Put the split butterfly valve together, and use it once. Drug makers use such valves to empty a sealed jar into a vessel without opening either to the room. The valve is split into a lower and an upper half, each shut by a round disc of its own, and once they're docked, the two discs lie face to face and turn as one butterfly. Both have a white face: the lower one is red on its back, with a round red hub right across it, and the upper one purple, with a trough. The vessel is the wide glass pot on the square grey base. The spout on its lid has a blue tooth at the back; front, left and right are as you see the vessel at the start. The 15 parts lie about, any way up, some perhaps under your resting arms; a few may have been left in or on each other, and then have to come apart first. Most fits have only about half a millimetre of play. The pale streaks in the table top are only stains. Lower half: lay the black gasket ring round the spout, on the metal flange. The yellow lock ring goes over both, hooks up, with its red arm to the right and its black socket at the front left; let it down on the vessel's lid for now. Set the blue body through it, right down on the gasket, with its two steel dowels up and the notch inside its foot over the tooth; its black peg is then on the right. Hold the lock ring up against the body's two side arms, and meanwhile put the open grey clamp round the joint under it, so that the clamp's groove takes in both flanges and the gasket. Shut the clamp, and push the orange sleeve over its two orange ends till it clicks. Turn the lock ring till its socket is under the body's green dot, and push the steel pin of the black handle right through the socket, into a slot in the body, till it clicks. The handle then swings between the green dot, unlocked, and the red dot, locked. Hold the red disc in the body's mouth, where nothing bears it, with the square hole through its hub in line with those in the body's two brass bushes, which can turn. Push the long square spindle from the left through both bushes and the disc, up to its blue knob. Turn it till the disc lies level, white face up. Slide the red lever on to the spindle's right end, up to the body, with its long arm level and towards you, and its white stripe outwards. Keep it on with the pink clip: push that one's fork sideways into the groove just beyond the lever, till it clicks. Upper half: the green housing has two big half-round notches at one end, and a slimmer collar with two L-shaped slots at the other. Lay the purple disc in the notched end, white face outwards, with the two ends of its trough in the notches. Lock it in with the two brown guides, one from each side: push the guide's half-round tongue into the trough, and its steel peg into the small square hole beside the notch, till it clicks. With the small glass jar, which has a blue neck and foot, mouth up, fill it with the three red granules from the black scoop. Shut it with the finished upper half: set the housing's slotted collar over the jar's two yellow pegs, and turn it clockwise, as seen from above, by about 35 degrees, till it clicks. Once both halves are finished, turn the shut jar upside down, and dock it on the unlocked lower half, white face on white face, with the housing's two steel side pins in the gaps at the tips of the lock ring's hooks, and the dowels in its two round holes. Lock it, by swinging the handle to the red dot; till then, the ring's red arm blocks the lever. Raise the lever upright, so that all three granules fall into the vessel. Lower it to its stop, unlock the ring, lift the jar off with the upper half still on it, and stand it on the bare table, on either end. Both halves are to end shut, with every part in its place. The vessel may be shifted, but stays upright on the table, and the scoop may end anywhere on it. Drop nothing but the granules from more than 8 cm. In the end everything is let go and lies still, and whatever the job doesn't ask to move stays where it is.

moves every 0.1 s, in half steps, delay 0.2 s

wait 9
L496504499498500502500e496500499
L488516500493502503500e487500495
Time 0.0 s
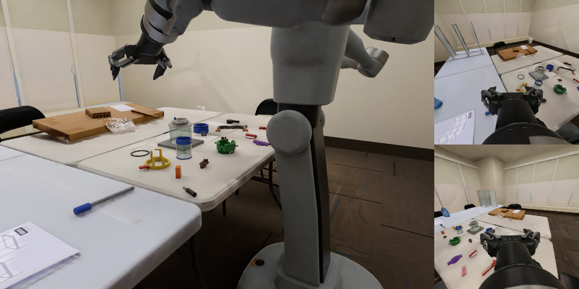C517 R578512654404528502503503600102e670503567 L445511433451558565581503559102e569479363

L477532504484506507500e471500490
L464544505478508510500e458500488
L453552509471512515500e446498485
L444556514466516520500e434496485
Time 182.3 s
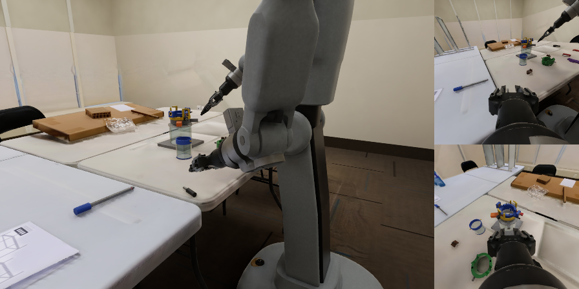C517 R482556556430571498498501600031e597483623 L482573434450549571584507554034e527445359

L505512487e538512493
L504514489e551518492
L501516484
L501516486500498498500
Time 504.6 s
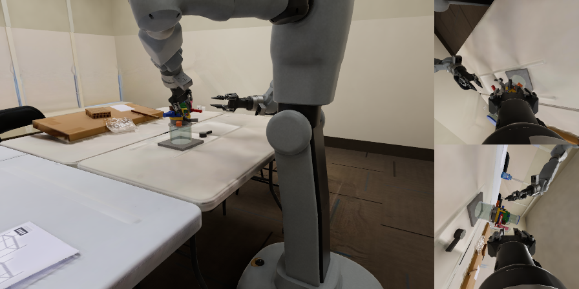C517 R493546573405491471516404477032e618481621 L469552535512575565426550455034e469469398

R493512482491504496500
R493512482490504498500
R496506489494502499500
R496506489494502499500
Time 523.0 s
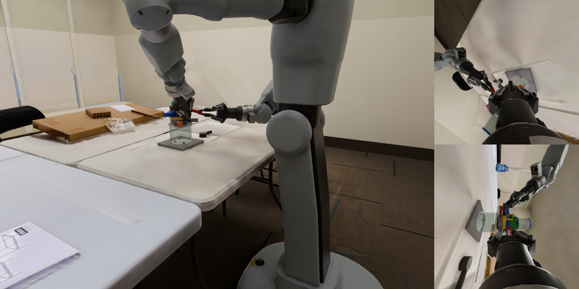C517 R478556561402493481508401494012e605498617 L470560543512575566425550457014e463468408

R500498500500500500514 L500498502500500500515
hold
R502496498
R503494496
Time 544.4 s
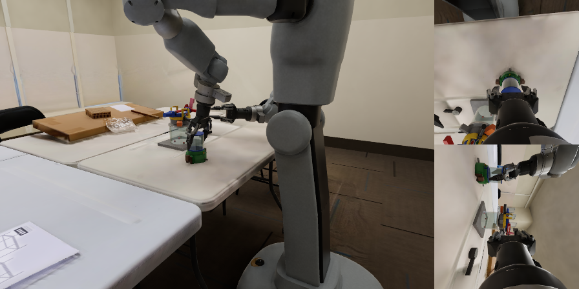C517 R489556564402493481508400494031e616496616 L479580506478596515443500418080e457462425

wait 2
L507478497
L511456494
L513420494
L516398491
L515386497
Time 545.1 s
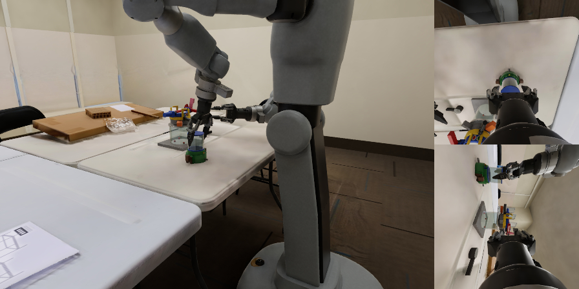C517 R489556564402493481508400494031e616496616 L480574505478597514444500417080e457460423

L515384499
L506430503
L499476506e502478498
Le501488504
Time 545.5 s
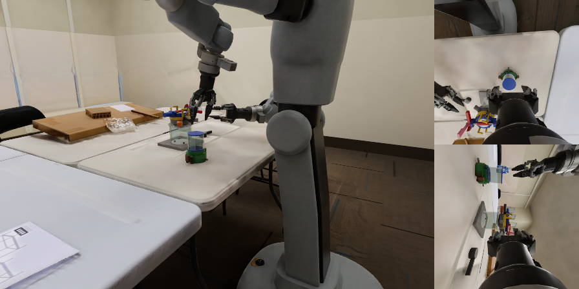C517 R489556564402493481508400494031e616496616 L483553503479597515443500418080e460451416

hold
hold
hold
hold
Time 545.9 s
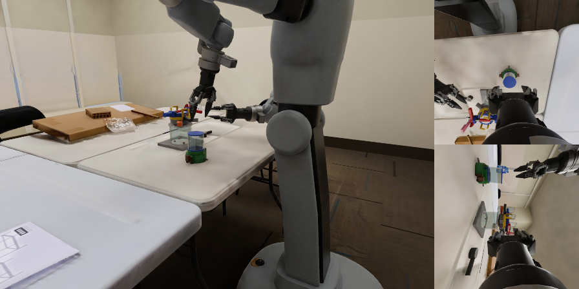C517 R489556564402493481508400494031e616496616 L483552503478596515443500418080e460449416

hold
hold
hold
hold
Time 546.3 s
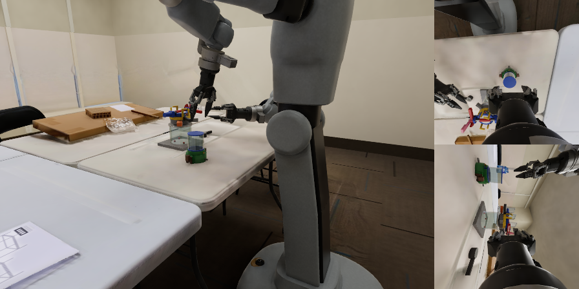C517 R489556564402493481508400494031e616496616 L483552504478596515443500418080e460449416

hold
hold
hold
hold
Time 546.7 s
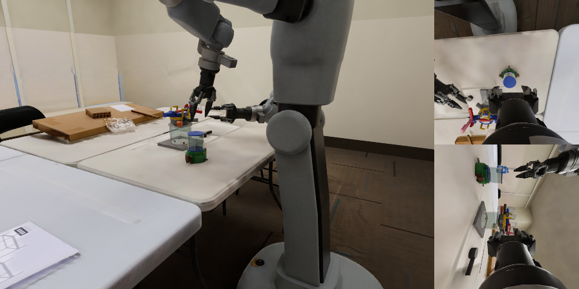C517 R489556564402493481508400494031e616496616 L483552504478596515443500418080e460449416

hold
hold
hold
hold
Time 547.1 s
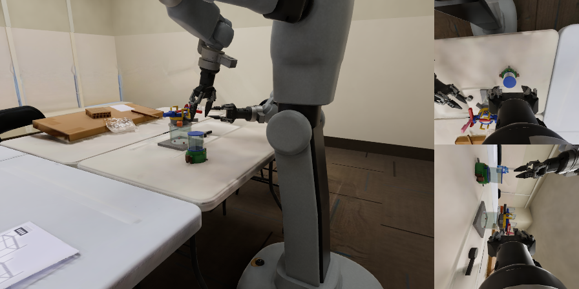C517 R489556564402493481508400494031e616496616 L483552504478596515443500418080e460448416

done
